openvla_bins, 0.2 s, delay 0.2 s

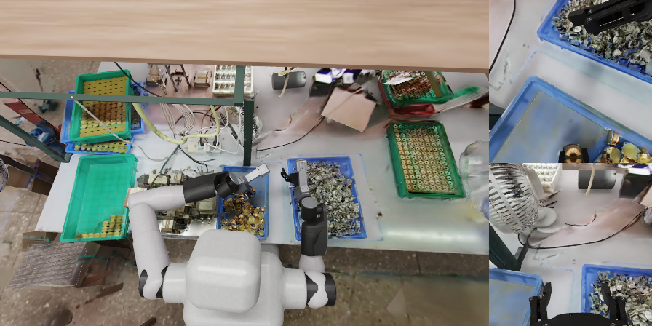R 220 32 1140, -9 -54 84, 99 -10 5, 70. L 35 131 1191, 38 18 91, 48 80 -36, 24. Camera 1261, -1 -40 -92

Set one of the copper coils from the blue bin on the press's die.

128 128 128 128 128 128 255 89 120 112 131 129 121 42
